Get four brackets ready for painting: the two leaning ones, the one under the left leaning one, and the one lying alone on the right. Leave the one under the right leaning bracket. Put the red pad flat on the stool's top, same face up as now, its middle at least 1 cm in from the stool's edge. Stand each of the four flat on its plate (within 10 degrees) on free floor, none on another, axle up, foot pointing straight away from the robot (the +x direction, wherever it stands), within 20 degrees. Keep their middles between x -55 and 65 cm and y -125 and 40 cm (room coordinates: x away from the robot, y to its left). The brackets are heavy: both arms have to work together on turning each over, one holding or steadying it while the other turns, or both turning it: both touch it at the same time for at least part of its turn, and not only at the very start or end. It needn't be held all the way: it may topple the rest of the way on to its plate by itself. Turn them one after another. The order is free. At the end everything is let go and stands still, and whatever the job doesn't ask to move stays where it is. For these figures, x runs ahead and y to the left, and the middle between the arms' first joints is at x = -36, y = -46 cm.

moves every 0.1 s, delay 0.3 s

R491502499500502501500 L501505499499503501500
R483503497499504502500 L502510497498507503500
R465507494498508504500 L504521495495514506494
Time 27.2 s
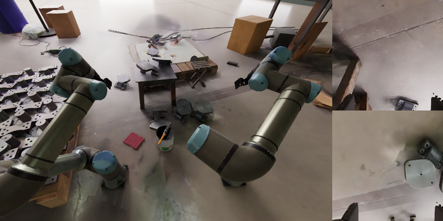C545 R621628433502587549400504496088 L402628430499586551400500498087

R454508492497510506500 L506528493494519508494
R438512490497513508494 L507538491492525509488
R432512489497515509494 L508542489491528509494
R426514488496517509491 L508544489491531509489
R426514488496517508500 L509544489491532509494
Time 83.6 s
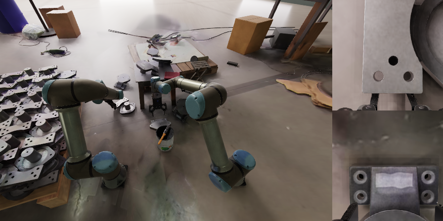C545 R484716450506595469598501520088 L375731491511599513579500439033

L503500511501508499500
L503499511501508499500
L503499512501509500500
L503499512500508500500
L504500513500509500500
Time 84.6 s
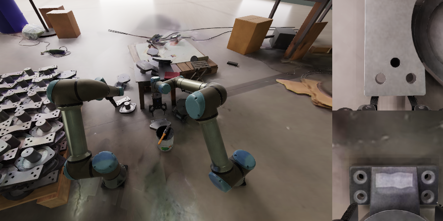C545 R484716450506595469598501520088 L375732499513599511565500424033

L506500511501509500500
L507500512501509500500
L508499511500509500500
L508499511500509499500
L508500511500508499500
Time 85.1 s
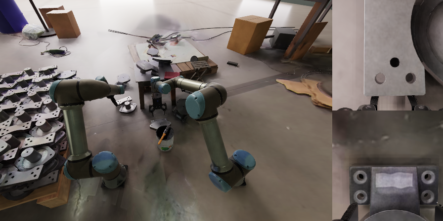C545 R484716450506595469598501520088 L377732504515599509554500416033

L508500512500509499500
L508500511500509500500
L509500511500509500500
L509500510500508500500
L510500510500509499500
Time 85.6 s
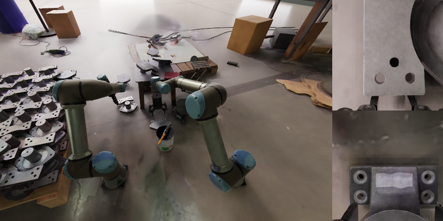C545 R484716450506595469598501520088 L379732509516599507542499409033

L510500510500509499500
L510500510500509499500
L510500510500509500500
L510500509501509500500
L511501509501509500500
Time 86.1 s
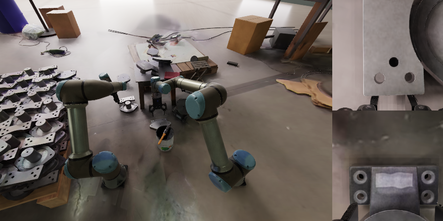C545 R484716450506595469598501520088 L381732512517599505530499405033

L511501509500509499500
L512500509500509499500
L511500508500509499500
L512500508500509500500
L512501508500509500500
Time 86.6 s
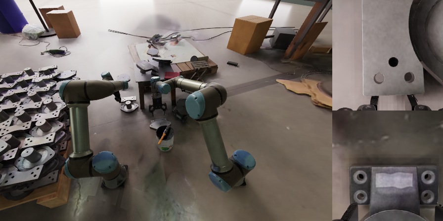C545 R484716450506595469598501520088 L384732517517599502516500401033

L511501507500507500500
L509501505500505499500
L503500503500503499500
L498500501
L497500500
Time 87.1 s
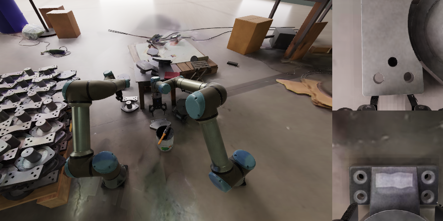C545 R484716450506595469598501520088 L388732520517599501504500400033

L498501500
hold
hold
hold
hold
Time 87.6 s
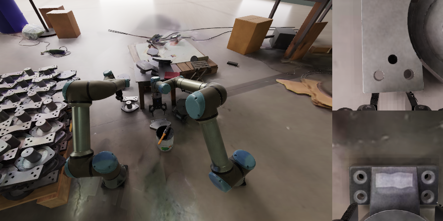C545 R484716450506595469598501520088 L387732520518598500502500400033

R500507498 L498493500
R501514496 L497487500
R501521494 L494473499
R501522493 L492463500
R501521493 L492455498
R501518493 L494453496
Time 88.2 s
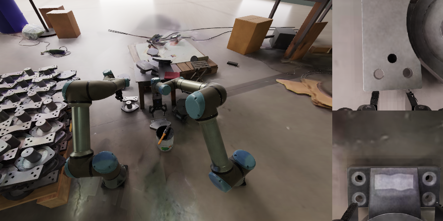C545 R484719450506595469598501520088 L387730520518598500502500400033

R500516494 L497454494500500500509
R500515494 L499455495500500500509
R499509497 L500466496500500500512
R499504498 L500473497
L500486498
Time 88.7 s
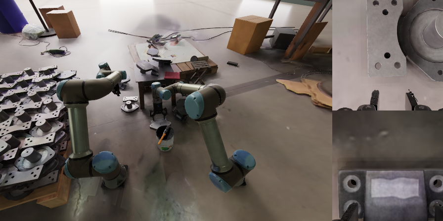C545 R485727447506595469598500520088 L384712519518598500502500400033

L500492499
L500498499
hold
hold
hold
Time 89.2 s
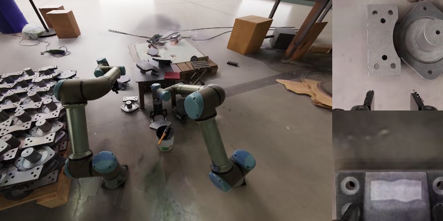C545 R485729446506595469598500520088 L384702518518598500502499400045

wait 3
R500500500500501500489
R500500500500501500489
R500500500500500500472
R500499500500500500481
R500498499503500500482
R500496498506500501484
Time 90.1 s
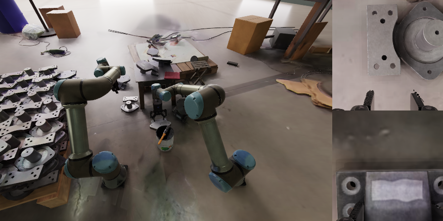C545 R485729446506595469598500519077 L384702517518598500502500400045

R500494497509500502484
R501492496510500502484
R500493497508499501490
R499495498505498501490
R498497501502497500490
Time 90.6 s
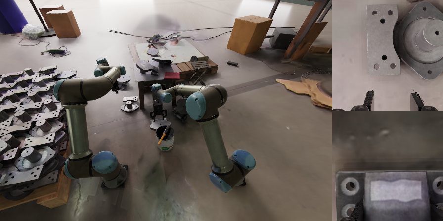C545 R485728446505597475598500519075 L384702517518598500502500400045

R497497502501496500490
R495497504501494500490
R494497506501493500490
R493497507501492500490
R493497508501491500490
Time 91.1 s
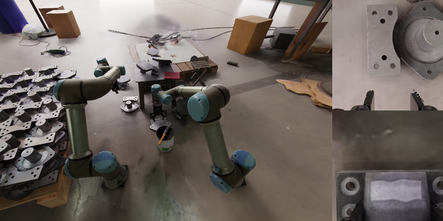C545 R484727445504598482597500523075 L384702517518598500502500400045

R492497507501490501490
R492497507501490501490
R492497506501491501490
R492496506501491500490
R492496506501491500490
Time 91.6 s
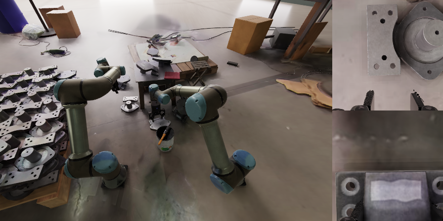C545 R482727447507598482594500535075 L384702517518598500502500400045

R491496506501490500490
R492496506501490501490
R491496506501490501490
R492496505501491501490
R491497505501491500490
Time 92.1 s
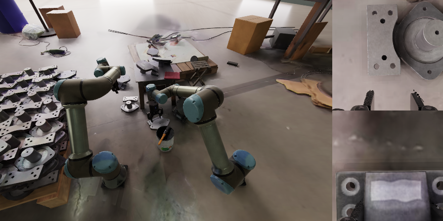C545 R478727448509598483587500550075 L384702517518598500502500400045

R491497504501490500490
R490496505501490500490
R491496504501490501490
R491496504501491501490
R491496503501491501490
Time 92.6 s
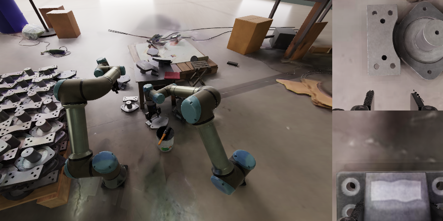C545 R475728449512598485578500562075 L384702517518598500502500400045

R491496504501491500490
R491496503501490500490
R490496503501490501490
R491496502501490501490
R490496502501490501490
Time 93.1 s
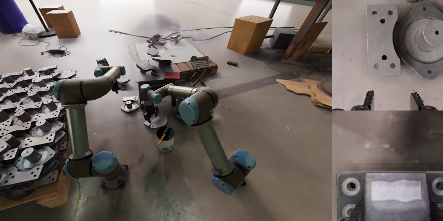C545 R471727449514598486568501573075 L384702517518598500502500400045

R490496502501490500490
R490496502501491501490
R491496501501489501490
R490496499501488501490
R489496497502483501490
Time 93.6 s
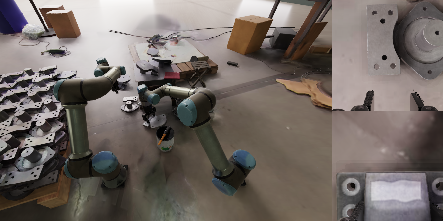C545 R468728449515598488556501583075 L384702517518598500502500400045

R490496495502481501490
R492496492501478501490
R494495492501479500490
R496495496501487500490
R497495496501488501490
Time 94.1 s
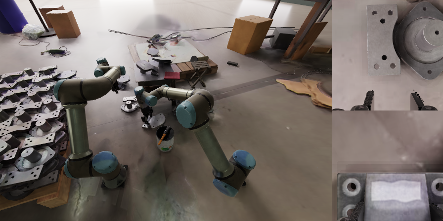C545 R464728447517598493535501594075 L384702517518598500502500400045

R498494496501488501490
R498494495501487501490
R498494496502488500490
R499494496501488501490
R499495496501487501490
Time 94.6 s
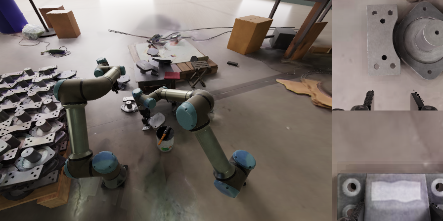C545 R463728443518598496511502599075 L384702517518598500502500400045

R499495498501492501490
R499495499501492500490
R499495498501492500490
R500495498501491501490
R500495498502493501490
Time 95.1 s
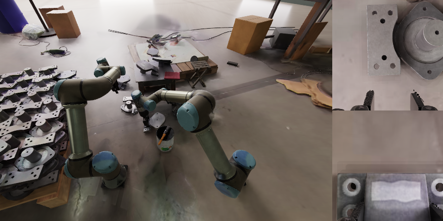C545 R463728440518598499495502600075 L384702517518598500502500400045

R500495499501493501490
R499495499501494500490
R499495499501495501490
R499496501502497499490
R498496501502498498490
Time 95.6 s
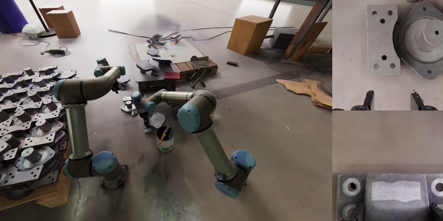C545 R463728438518598502484501599075 L384702517518598500502500400045

R498497502502499497490
R497498502502500497490
R497499502501500498514
R498499503501500499507
R498499502501500501507
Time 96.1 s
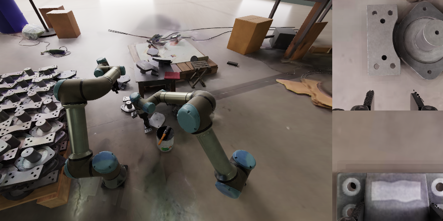C545 R463728438521598504479501598075 L384702517518598500502500400045

R500499501500500500505
R500497500500500500506
R500495501500500500506
R500498501
R500498501
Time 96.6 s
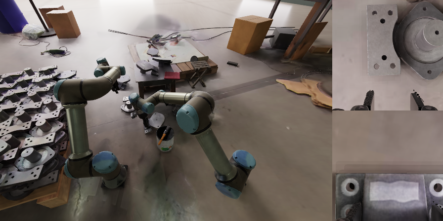C545 R462728438522597504479501598085 L384702517518598500502500400045

R500498501
R500498501
R500498501
R500498501
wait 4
R498491500 L499499491499503501500
R496483499 L499497482499506502500
R495465498501502502500 L499494463497512502500
R494454496501504503500 L501492451496516503500
R505450496502513511500 L505489435493522503500
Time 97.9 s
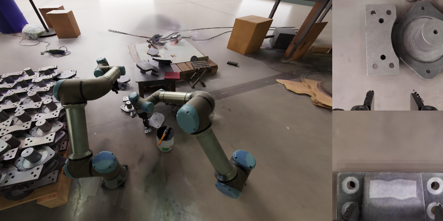C545 R462727438522597504479501598088 L384702517518598500501499400045

R516454496503520518500 L509487429492526503500
R526459496503525523492 L519485426491529502500
R525460496502525523492 L525485429490530501500
R525463496500525523489 L538484435489530500500
R526463496498525523500 L545484440488531499500
